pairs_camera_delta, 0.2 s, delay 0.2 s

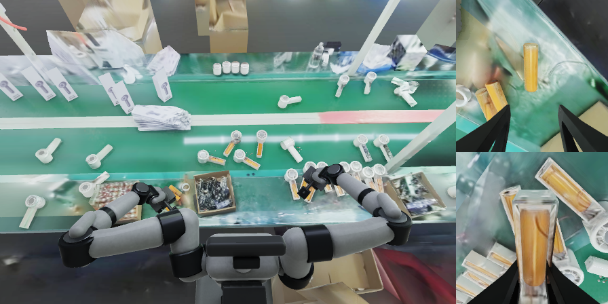R 394 148 1168, 11 39 91, -72 -60 35, 23. L -279 240 1121, -1 51 86, -72 59 -36, 47. Camera 1196, 1 -51 -86

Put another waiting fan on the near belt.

R: position x=-42 y=-37 z=+25 rotation rx=+0.0 ry=-3.2 rz=-6.2 grip=-23 | L: position x=+0 y=+0 z=+0 grip=+1
